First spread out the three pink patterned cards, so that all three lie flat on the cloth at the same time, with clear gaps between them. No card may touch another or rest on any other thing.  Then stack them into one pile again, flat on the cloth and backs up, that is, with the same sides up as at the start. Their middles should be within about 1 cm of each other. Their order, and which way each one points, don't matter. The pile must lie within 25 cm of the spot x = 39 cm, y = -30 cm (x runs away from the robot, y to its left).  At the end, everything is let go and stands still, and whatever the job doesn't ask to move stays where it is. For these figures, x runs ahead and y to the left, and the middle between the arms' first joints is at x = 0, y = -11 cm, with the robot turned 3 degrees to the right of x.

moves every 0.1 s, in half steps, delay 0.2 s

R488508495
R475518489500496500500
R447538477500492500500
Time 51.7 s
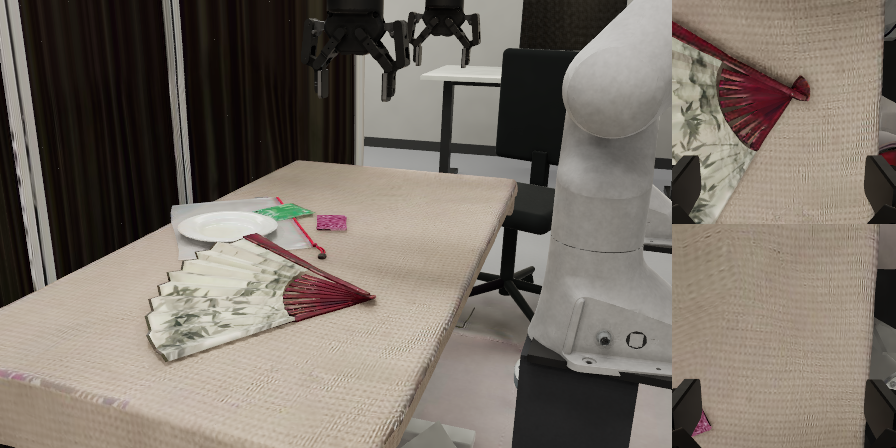C518 R555532598499600501593501464085e664447552 L508533482500600500593500462085e618449437

R422556466500488500500
R393580453498484500500
R377596446496482498500
R367608443496480496500
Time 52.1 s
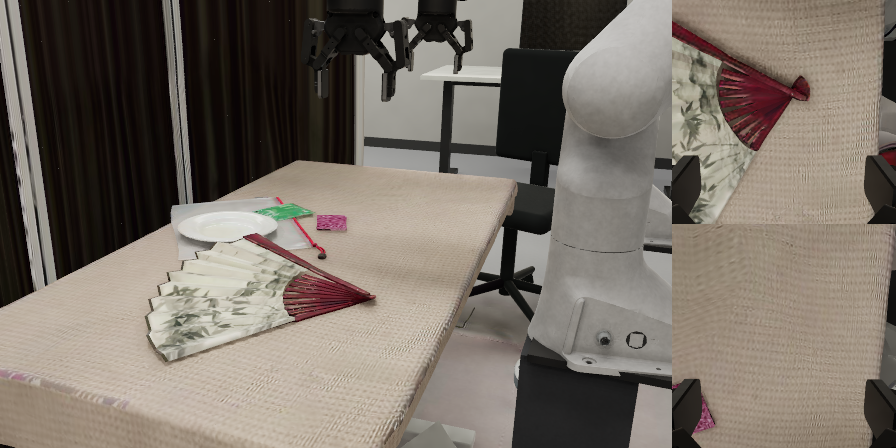C518 R547537595498600503595502469085e657445555 L508533482500600500593500462085e618449437

R363616443496480496500
R363624445496478496500
R365628445496478496500
R369634449496478496500
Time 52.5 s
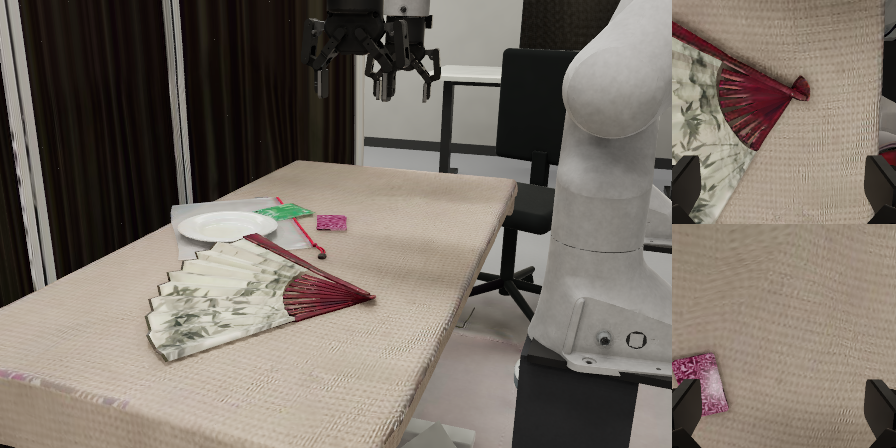C518 R530552587499600502598502481085e637441562 L508533482500600500593500462085e618449437

R373638452496476498500
R384642460498474498500
R392646466498472498500
R410634473498476498500
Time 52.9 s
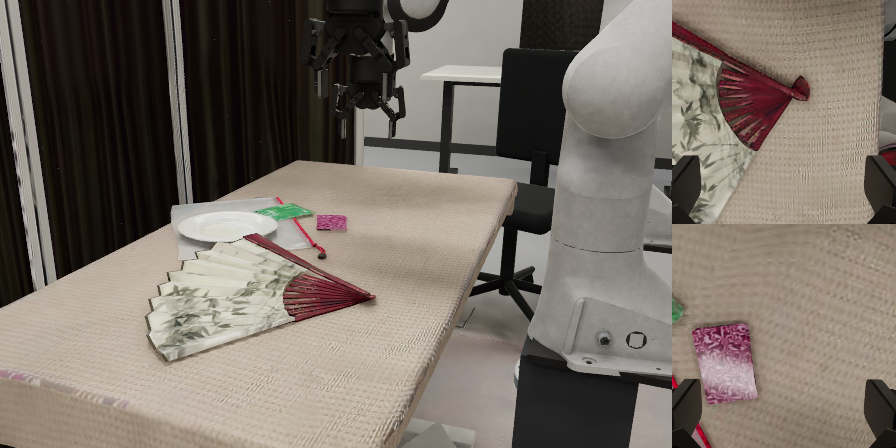C518 R514570579499600500600501491085e613443567 L508533482500600500593500462085e618449437

R423620478498482500500
R439596483500488500500
R451576488500492502500
R463556490502494502500
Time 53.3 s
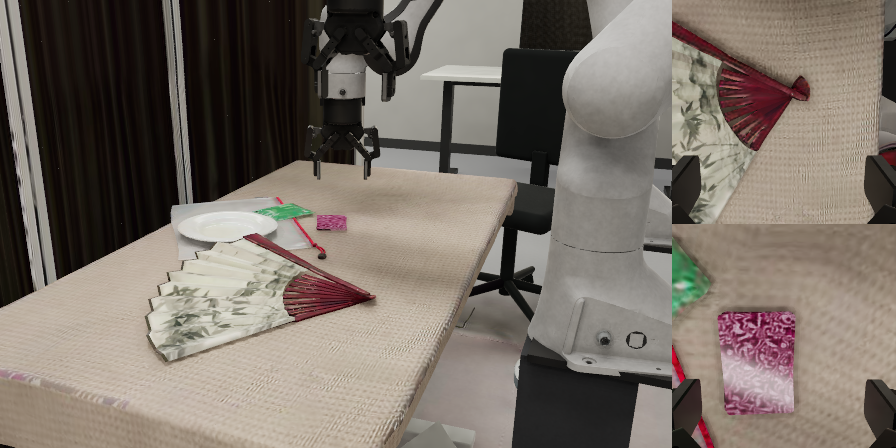C518 R504588575501600499600499500085e594450571 L508533482500600500593500462085e618449437

R470544494
R478530497
R484518501
R488512503
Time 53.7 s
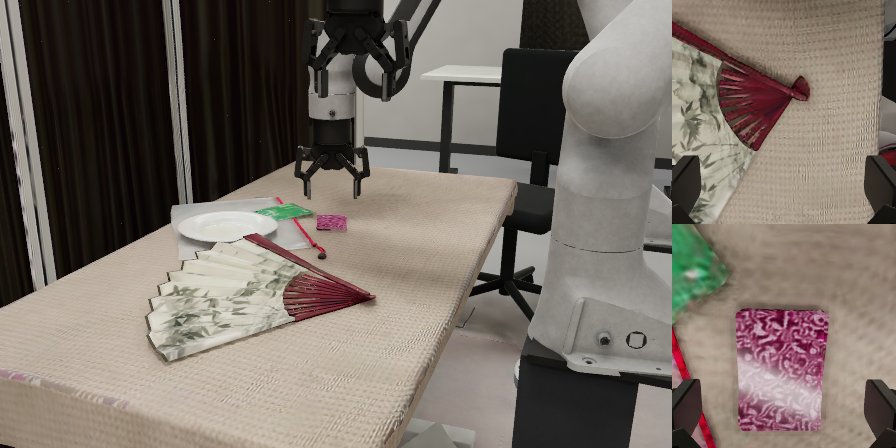C518 R500595574501600499600499503085e587455573 L508533482500600500593500462085e618449437

R490508503
R492506502
R494508502
R494508500
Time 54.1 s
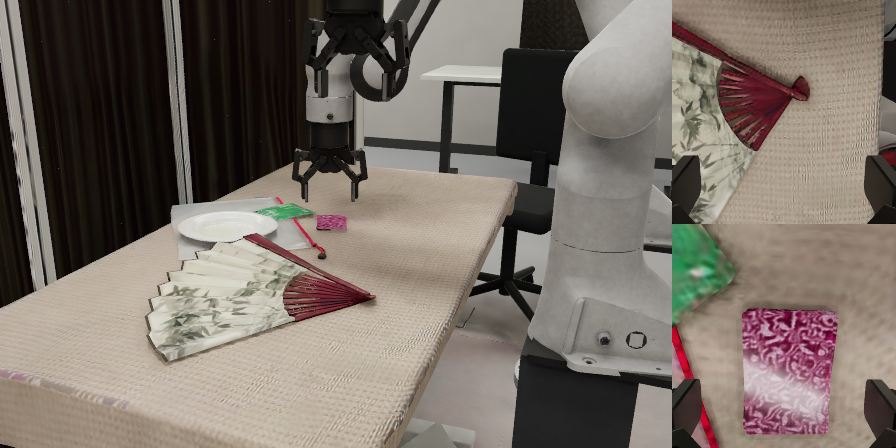C518 R499595574501600499600499504085e586456573 L508533482500600500593500462085e618449437

R496506500
R498504500
hold
hold
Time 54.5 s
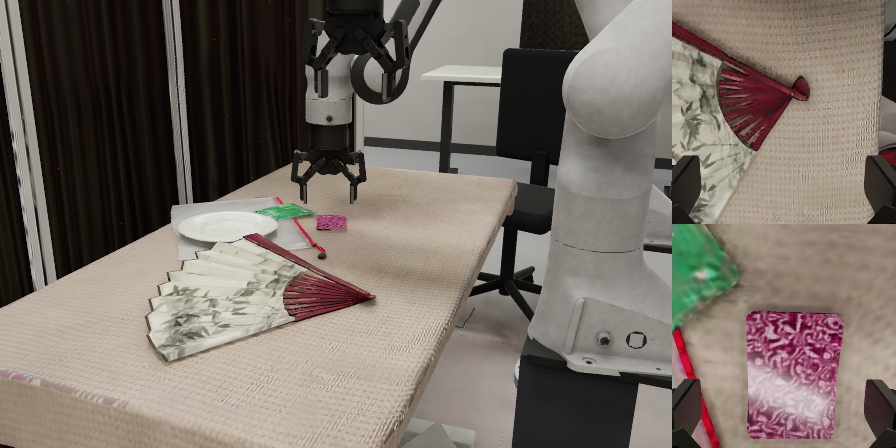C518 R499597574500600500600500503085e585456573 L508533482500600500593500462085e618449437

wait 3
R502504500498502500494
R502510500498502500494
R502514498
R502518498500504500500
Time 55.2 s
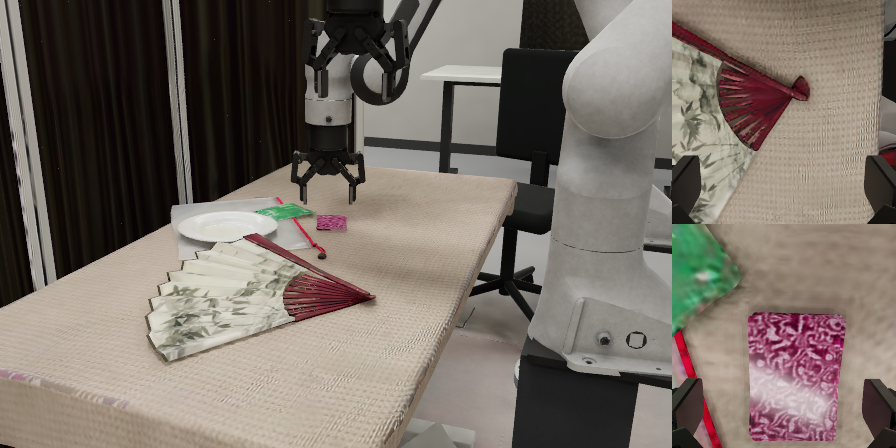C518 R498597574500600500600500503079e585456573 L508533482500600500593500462085e618449437

R502522498
R502520500
R502520500
R502520500
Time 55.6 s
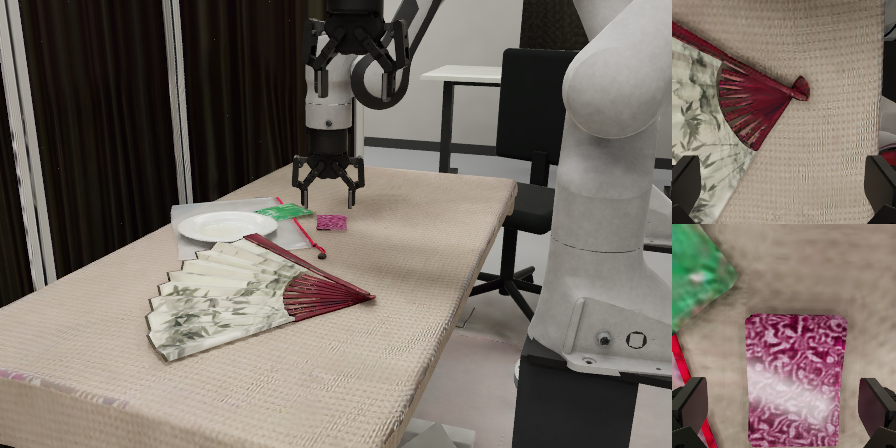C518 R499599574500600500600500501079e584457573 L508533482500600500593500462085e618449437

R500518500
R500518500
R500520500
R498518500
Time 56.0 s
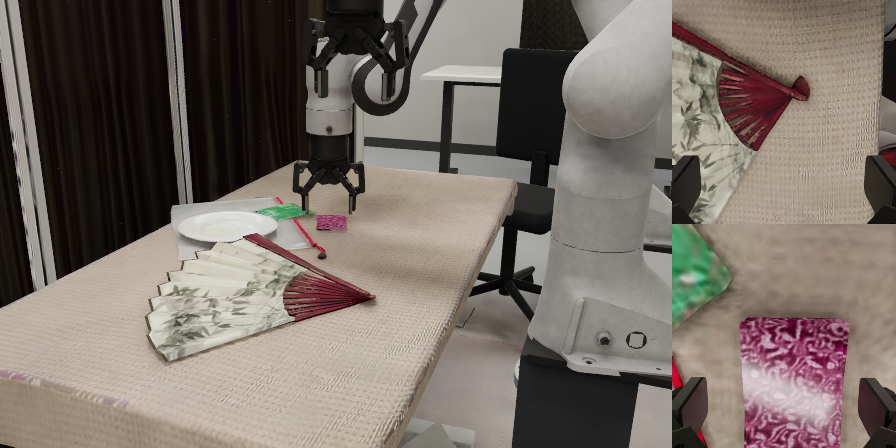C518 R499602574500600500600500501079e582458573 L508533482500600500593500462085e618449437

R498518500
R498518498
R498516498
R498514500
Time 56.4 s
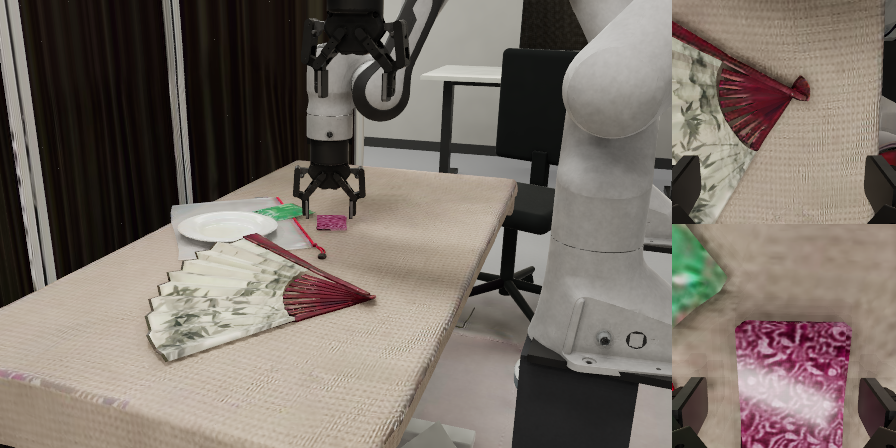C518 R499604574500600500600500501079e581460573 L508533482500600500593500462085e618449437

R498514500
R498512500
R498512500
R498512500
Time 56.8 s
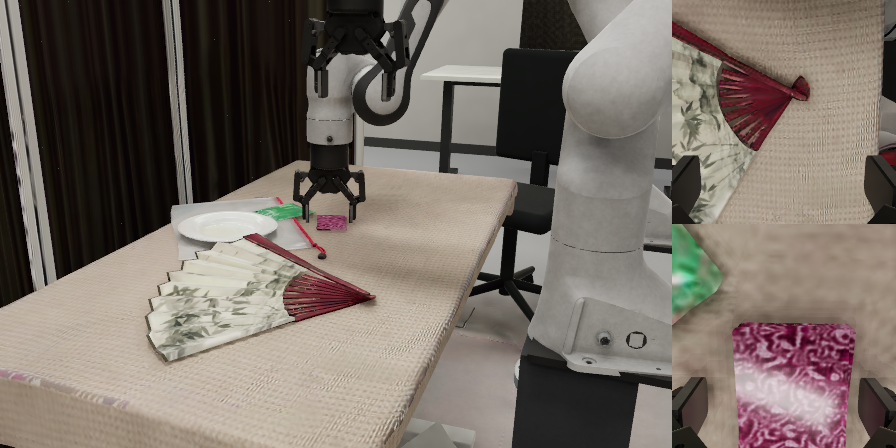C518 R499606574500600500600500501079e579461573 L508533482500600500593500462085e618449437

R498512500
R498512500
R500500500
hold
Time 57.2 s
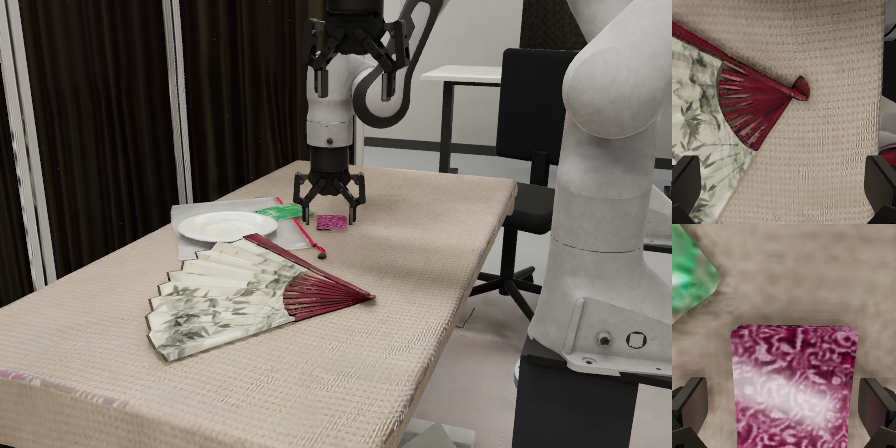C518 R499607574500600500600500501079e579461573 L508533482500600500593500462085e618449437

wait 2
R502498500500500504495
R504494500500500508495
R504492500499502512500
R506492500499502514500
R510492499499502512500
R512490499499502510500
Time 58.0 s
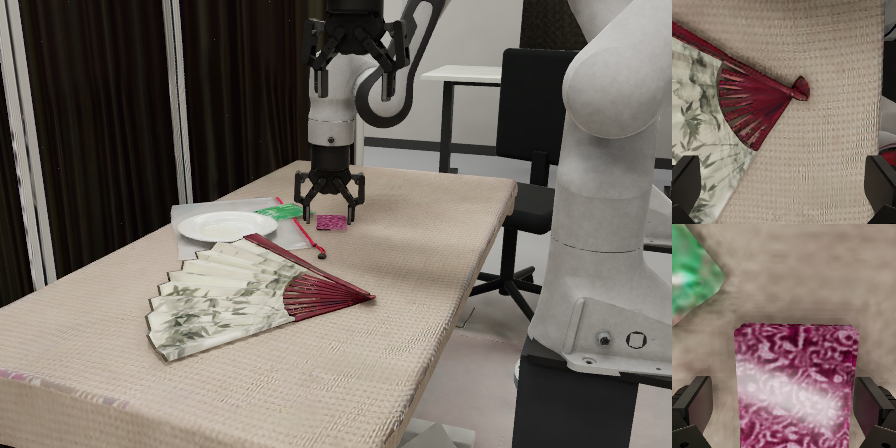C518 R499606574496600500600504501074e580460573 L508533482500600500593500462085e618449437

R512492499498502508500
R512494499
R512494499
R512494499
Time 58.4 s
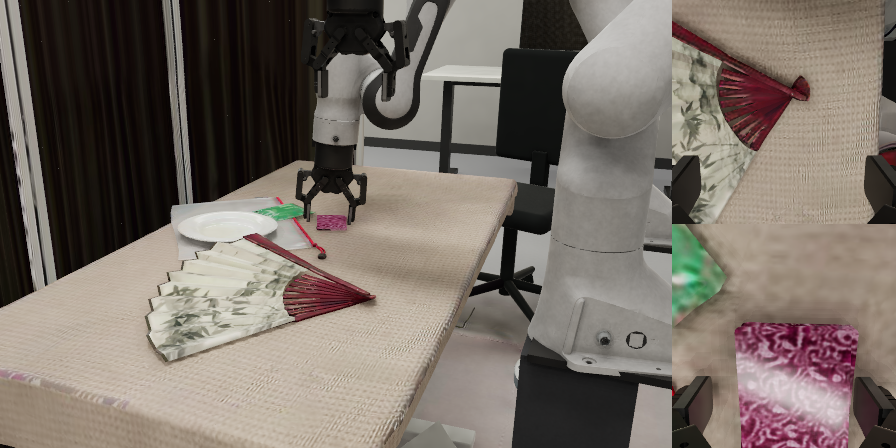C518 R499606574492600500600508501074e581460573 L508533482500600500593500462085e618449437

R512494499
R512494499
R512496499
R510496499
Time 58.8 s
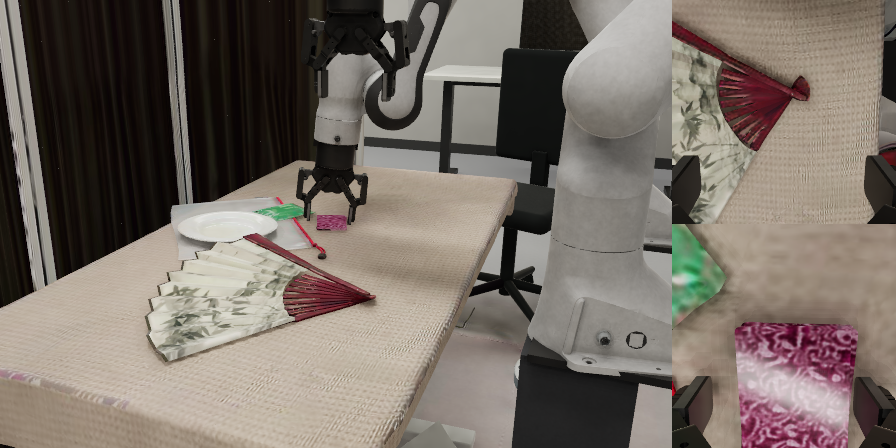C518 R499605574491600500600509500074e581459573 L508533482500600500593500462085e618449437

R506496498
R502496498
R498496498
R496496498
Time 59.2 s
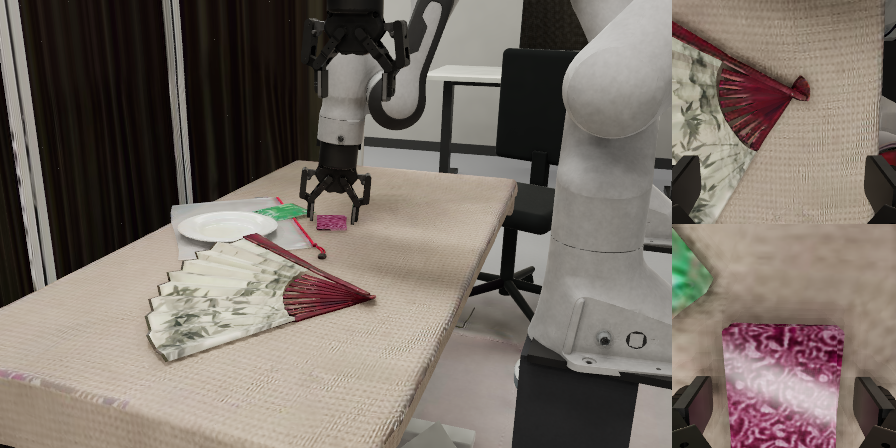C518 R501605574491600500600509500074e582459573 L508533482500600500593500462085e618449437

R496498498
hold
hold
hold
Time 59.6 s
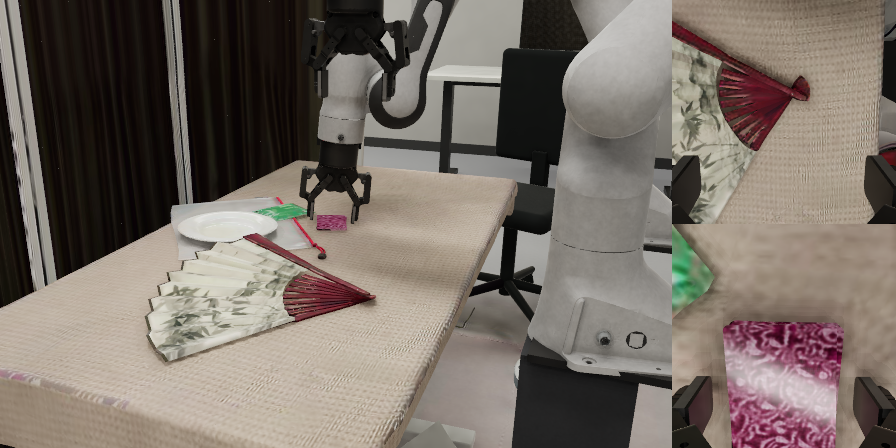C518 R500605573491600499600509500074e582458573 L508533482500600500593500462085e618449437

hold
R498500500
R498498500502500498500
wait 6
R500500502500500498475
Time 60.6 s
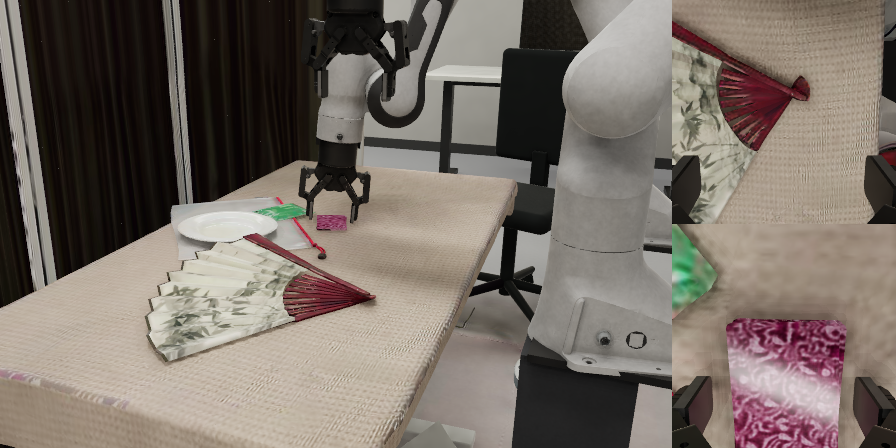C518 R500604573492600500600508500074e582458573 L508533482500600500593500462085e618449437

R500500504500500500475
R500500506500500500479
R500502504500500500488
R502486504500500500495
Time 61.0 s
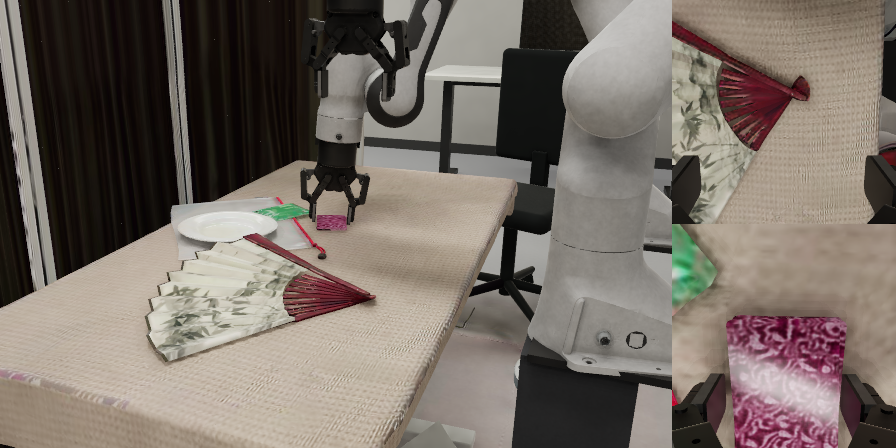C518 R500604573492600500600508500053e582458573 L508533482500600500593500462085e618449437

R502470502500498500495
R527456521500498496495
R552444539500498494490
R585454564500498492490
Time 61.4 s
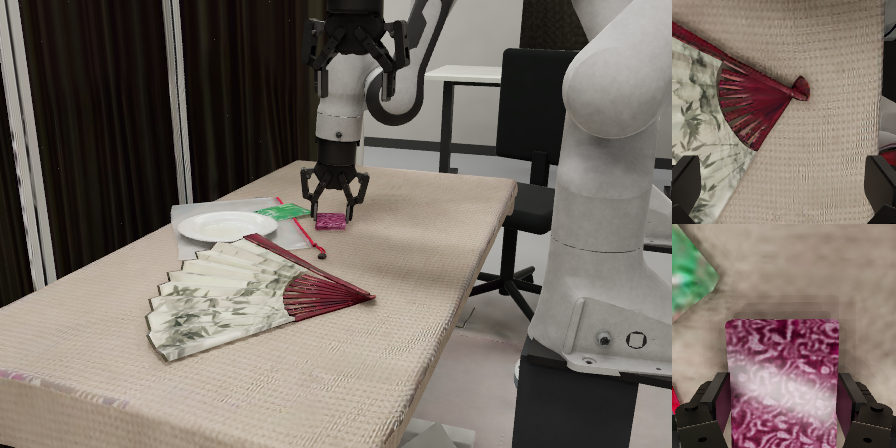C518 R500602574493600500600507499054e584457573 L508533482500600500593500462085e618449437

R612466580498496492490
R620486580498496492490
R618498574498496492490
R595510555498496494490
